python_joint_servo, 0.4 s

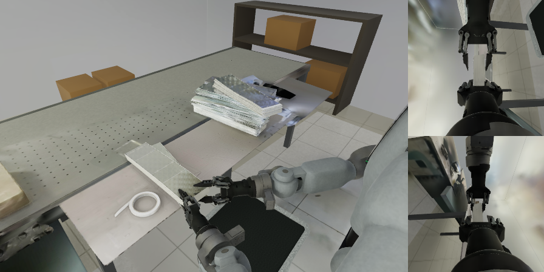R joints -51 75 -29 92 -65 -7 0, 482 207 60, 65 76 -5, 9 -1 100, 60. L joints 61 -21 28 -106 23 22 -35, 517 246 53, 94 -32 -9, -9 1 -100, 38. Camera 67 611 688, 57 -60 -57, -73 -69 0
right.servo_j([-0.886, 1.309, -0.511, 1.604, -1.141, -0.119, -0.002])
right.gripper.move(0.060)
left.servo_j([1.060, -0.358, 0.495, -1.850, 0.408, 0.380, -0.606])
left.gripper.move(0.038)

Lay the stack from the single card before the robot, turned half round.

right.servo_j([-0.964, 1.166, -0.500, 1.740, -1.131, -0.114, 0.016])
left.servo_j([1.063, -0.362, 0.494, -1.845, 0.414, 0.380, -0.625])
left.gripper.move(0.000)
